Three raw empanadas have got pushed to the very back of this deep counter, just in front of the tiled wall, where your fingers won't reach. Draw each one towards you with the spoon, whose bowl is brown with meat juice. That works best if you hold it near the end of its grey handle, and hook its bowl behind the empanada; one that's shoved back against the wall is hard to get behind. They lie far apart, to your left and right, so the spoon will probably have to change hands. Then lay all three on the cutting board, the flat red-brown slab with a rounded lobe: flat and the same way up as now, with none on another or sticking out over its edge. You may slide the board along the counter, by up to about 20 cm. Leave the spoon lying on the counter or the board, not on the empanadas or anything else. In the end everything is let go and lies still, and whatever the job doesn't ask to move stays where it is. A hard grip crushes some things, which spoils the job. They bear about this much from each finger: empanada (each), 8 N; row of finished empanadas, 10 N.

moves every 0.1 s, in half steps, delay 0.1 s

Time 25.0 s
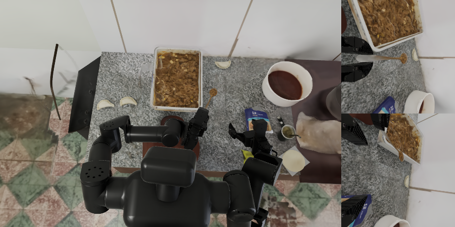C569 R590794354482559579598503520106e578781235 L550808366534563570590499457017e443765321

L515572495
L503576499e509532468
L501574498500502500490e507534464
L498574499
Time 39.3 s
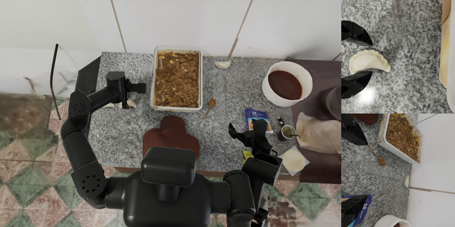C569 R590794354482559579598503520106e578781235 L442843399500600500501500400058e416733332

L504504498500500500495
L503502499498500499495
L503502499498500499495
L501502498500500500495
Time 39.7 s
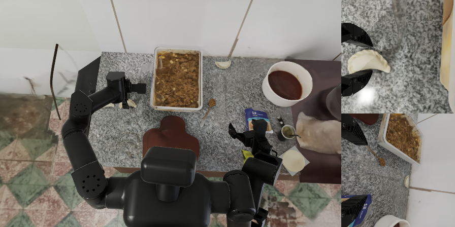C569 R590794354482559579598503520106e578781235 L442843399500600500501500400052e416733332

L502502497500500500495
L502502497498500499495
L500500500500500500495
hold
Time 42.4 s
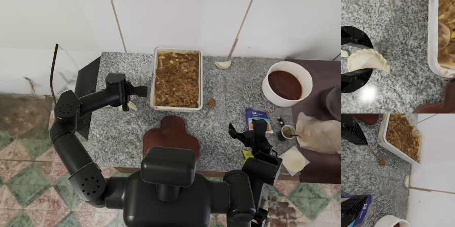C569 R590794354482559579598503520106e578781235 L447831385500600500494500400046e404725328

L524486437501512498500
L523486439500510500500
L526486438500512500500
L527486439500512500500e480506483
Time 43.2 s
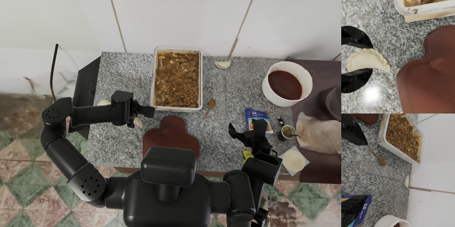C569 R590794354482559579598503520106e578781235 L457827362500600500480500402046e399725324

L557496456500514500500
L563498462500514500500
L567500470499514497500
L569504478498512499500
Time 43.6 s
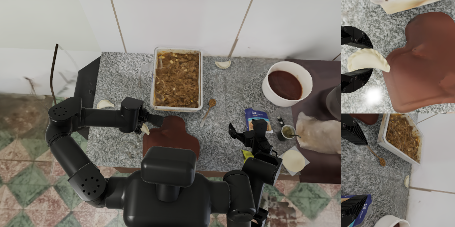C569 R590794354482559579598503520106e578781235 L471827353500600500470500405046e406727328

L569506485500512500500
L571506493501512498500
L569508500501510498500
L569510504500508500500
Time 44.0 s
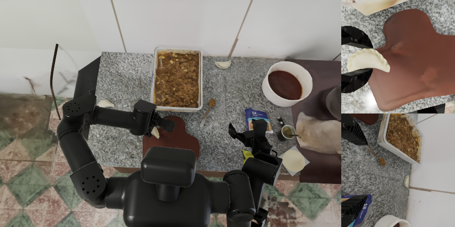C569 R590794354482559579598503520106e578781235 L485828352500600500462500407046e417730333

L569510504500510500500
L568510506500510500500e558522514
L569510504500510500500e558522509
L568512501500508500500
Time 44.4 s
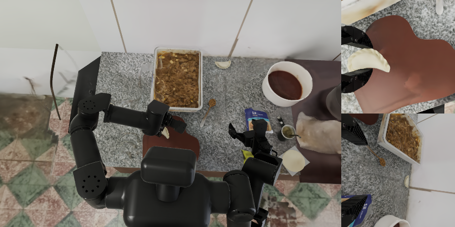C569 R590794354482559579598503520106e578781235 L499830352500600499456499410046e429733336

L560508503501508498500
L543506504501506498500
L527516503
L518522502
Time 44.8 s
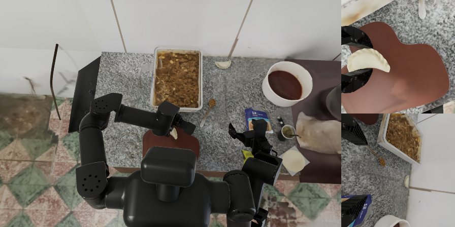C569 R590794354482559579598503520106e578781235 L506832353500600500452500412046e436735337

L513524501500502500500
L512520503
L509516501
L504514500
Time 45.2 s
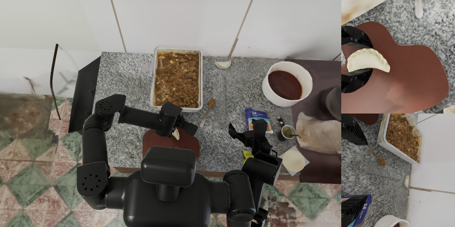C569 R590794354482559579598503520106e578781235 L509836353500600500452500412046e439738337

L503512499
L502512501
L502514501
L502512501e500520493
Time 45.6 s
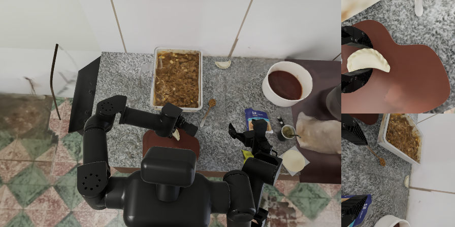C569 R590794354482559579598503520106e578781235 L509838353500600500452500412046e439739336

L502508501e499516494
L501504498
hold
hold
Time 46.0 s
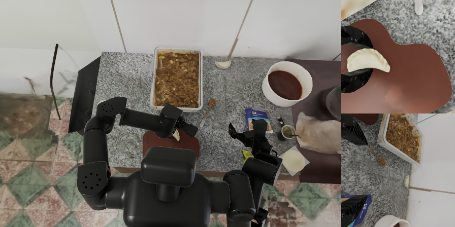C569 R590794354482559579598503520106e578781235 L509839353500600500451500413046e439741336

L502500501500500500516
L502500501500500500516
L502500501500502500512
L500500500500502500505
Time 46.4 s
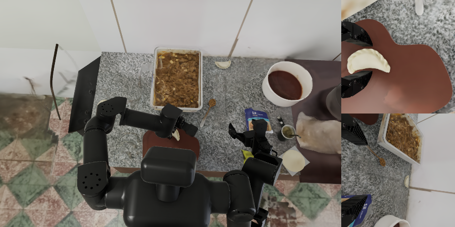C569 R590794354482559579598503520106e578781235 L509839353500600500451500413061e439741336

hold
hold
hold
L497470501
L497440501
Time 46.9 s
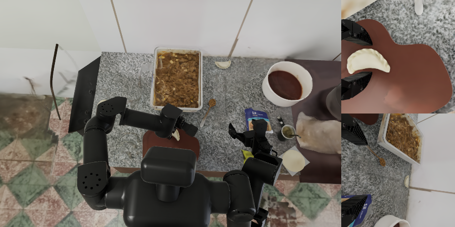C569 R590794354482559579598503520106e578781235 L508835352499600500451499413062e437739336

L477444509501494498500
L454462516501490498500
L438484515500486500500
L438492515500488500500
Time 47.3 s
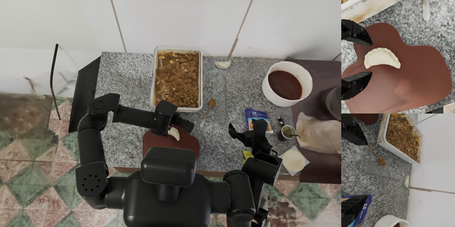C569 R590794354482559579598503520106e578781235 L498829355500600500458500409062e429735336

L436498514500488500500
L435498515500488500500
L436498514499488497500
L437496516501486498500e444502476
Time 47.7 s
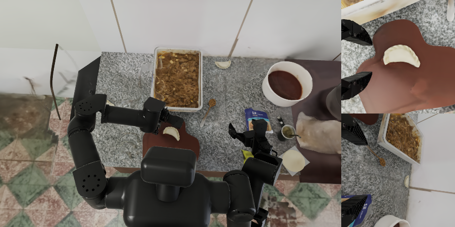C569 R590794354482559579598503520106e578781235 L486829358500600500465500406062e419734333

L437498516500486500500
L439500513498488499500
L437500516500488500500
L439498518500488500500
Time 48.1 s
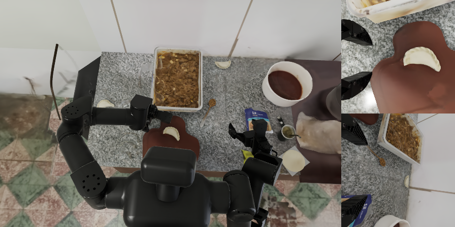C569 R590794354482559579598503520106e578781235 L473829361500600500474500403062e409733328

L439498520501488498500
L437498524501486498500
L437500528500486500500
L439500532500486500500
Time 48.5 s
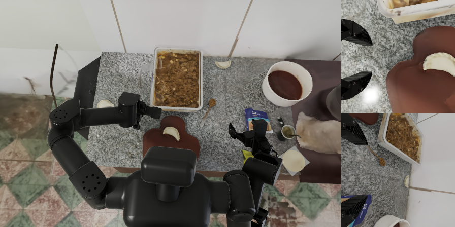C569 R590794354482559579598503520106e578781235 L459829366500600500484500401062e401731323

L439500532500486500500
L441500533500486500500
L441500536500486500500e480506480
L440500537500486500500e481506481
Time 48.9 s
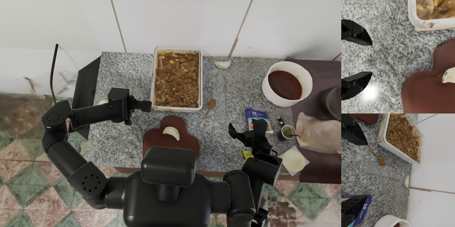C569 R590794354482559579598503520106e578781235 L448828373500600500492500400062e397730320

L441504533500486500500
L441504533500486500500
L441504536500486500500
L441506536500486500500
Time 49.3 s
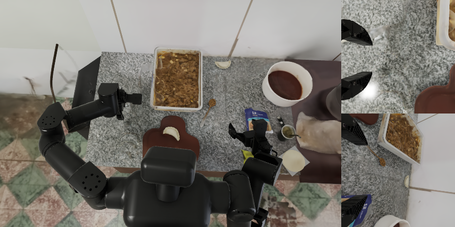C569 R590794354482559579598503520106e578781235 L436829380500600500501500400062e394731318

L441506536500486500500
L439506535500486500500
L439506535500486500500
L442508534500486500500
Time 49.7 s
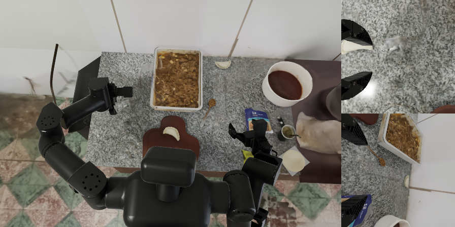C569 R590794354482559579598503520106e578781235 L424830387500600500510500401062e394731318

L466506519500492500500
L472506518498492499500
L470506521499492497500
L464504522500492500500e504514500
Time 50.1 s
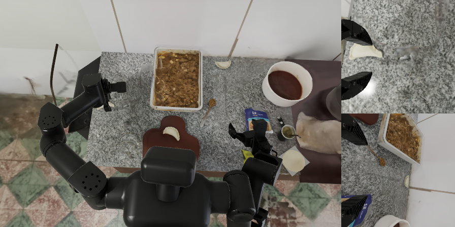C569 R590794354482559579598503520106e578781235 L416831392500600500517500401062e395732319

L481504511e504514498
L487506509501496498500
L484504511501496498500
L481504511500494500500
